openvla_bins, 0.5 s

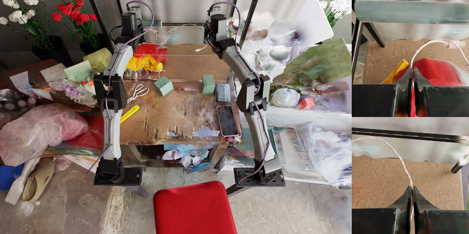R 161 -425 967, -11 -68 72, 99 -10 6, 2. L -187 -430 986, 4 -64 77, 100 1 -5, 2. Camera 855, -2 -48 -88

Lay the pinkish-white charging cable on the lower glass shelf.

128 129 129 128 127 128 0 128 128 128 127 127 129 0
